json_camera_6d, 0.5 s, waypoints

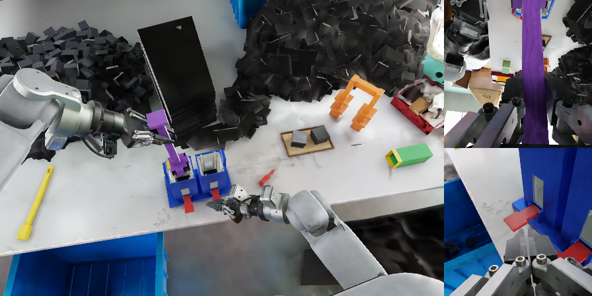R -39 167 893, -83 6 55, 27 -83 49, 6. L -123 -23 711, 71 19 68, -32 -78 55, 18. Camera 941, 0 -49 -87
{"right": {"position": [-0.039, 0.167, 0.893], "rotation": [-0.488, -0.555, -0.673, 0.269, -0.830, 0.490], "gripper": 0.006}, "left": {"position": [-0.123, -0.023, 0.711], "rotation": [-0.627, 0.604, 0.492, -0.318, -0.775, 0.546], "gripper": 0.018}}

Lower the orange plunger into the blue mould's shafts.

{"right": {"position": [0.086, 0.081, 0.848], "rotation": [-0.327, -0.583, -0.744, 0.307, -0.810, 0.500], "gripper": 0.038}, "left": {"position": [-0.168, 0.005, 0.673], "rotation": [-0.048, 0.949, 0.313, -0.494, -0.295, 0.818], "gripper": 0.003}}
